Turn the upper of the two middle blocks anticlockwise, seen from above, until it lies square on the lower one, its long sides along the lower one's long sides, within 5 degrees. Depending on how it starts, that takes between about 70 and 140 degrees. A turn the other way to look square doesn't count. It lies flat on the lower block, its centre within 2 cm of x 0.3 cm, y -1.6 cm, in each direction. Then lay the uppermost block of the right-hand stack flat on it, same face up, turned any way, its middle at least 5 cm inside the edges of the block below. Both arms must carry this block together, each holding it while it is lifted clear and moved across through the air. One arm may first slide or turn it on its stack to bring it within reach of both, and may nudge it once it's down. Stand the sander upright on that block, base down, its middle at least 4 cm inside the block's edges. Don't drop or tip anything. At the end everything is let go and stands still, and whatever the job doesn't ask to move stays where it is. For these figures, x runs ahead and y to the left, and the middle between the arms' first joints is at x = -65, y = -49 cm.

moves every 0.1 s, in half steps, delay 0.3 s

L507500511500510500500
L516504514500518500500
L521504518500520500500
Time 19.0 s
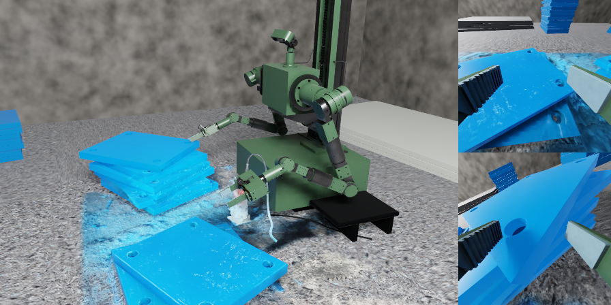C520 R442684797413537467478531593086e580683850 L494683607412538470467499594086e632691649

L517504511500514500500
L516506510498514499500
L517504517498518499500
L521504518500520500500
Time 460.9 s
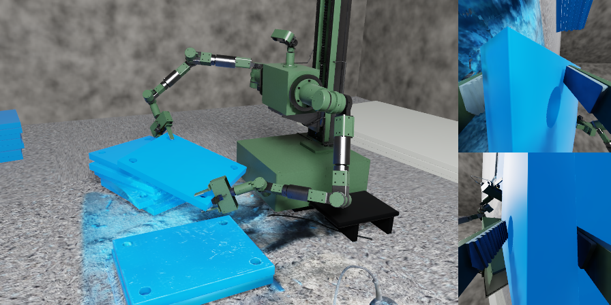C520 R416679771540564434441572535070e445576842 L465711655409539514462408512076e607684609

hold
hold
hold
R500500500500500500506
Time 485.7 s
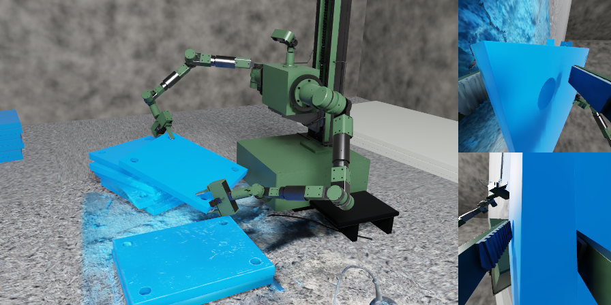C520 R418678770543560432445577534058e444578842 L468712656419541542461409513090e599667585

R497506503 L494494504501502504490
R500500500500500500490 L500500500500500500485
L500500500500500500485
L506498502500500500485
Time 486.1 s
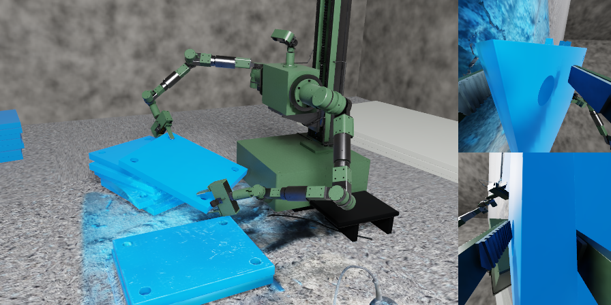C520 R418678770543560432445577534058e444578842 L470712656419541543461409513086e600667585

L497500503503500499485
L498498499502500501485e498498499
L497496501501500503485
L501498503500500500485
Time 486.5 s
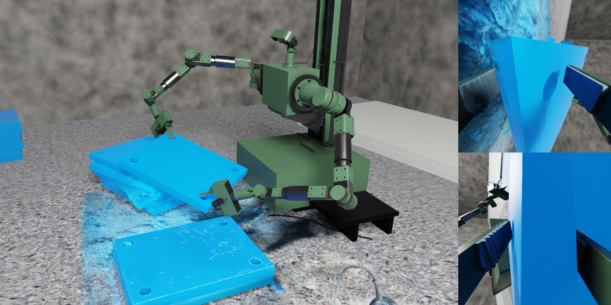C520 R418678770543560433446577534059e444578842 L471712656420541543460409513075e601666584

L496490499502500501485
L498496499502500501485
L500498500500500500485
L501498503500500500493
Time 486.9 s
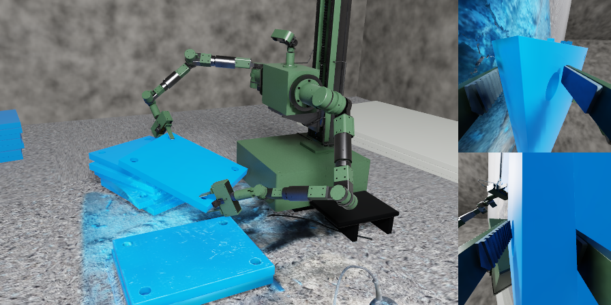C520 R418678770543560433446577535059e444578842 L471712656420541543460409514069e601666584

L499498502500500500493
L499500502500500500493
hold
hold
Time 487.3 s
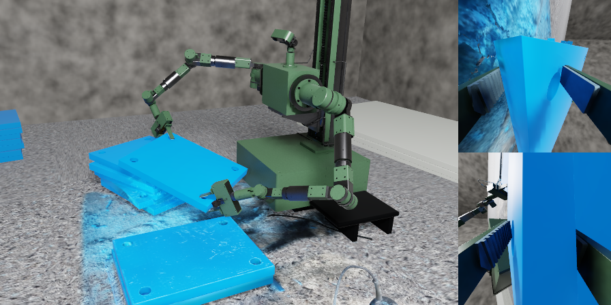C520 R417678770543560433446577535059e444578842 L471712656420542543460409514068e601666584

hold
R500502500
R500504500
R501506503
R501508503
R499508502 L500500500502500501519
R499508502 L500500500502500501520
R499510504 L500500500500500500509
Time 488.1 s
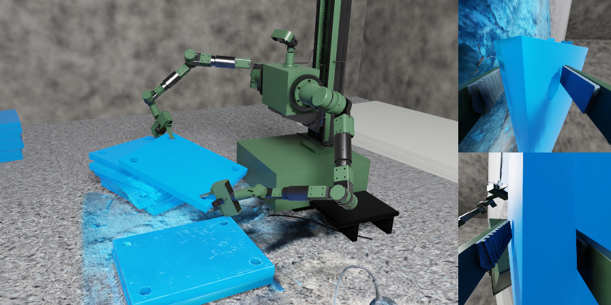C520 R417678770543560432446577534059e444578842 L471712656420542543460409514067e601666584

R497512503
R497514501 L498498499
R497518503500500500490 L498496499
R497516503
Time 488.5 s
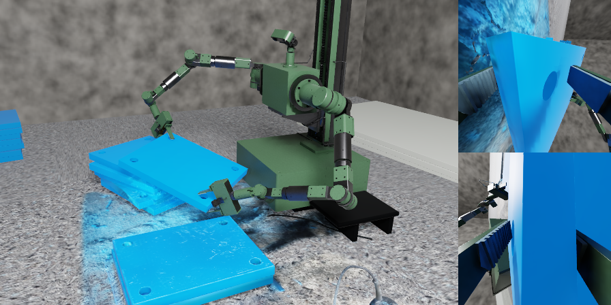C520 R417678770543559432446577533059e444579842 L470711656419540544461409512086e601666584

R497518501 L500496500
R497518501 L502494501
R497520501 L501494498
R497520501 L501492498
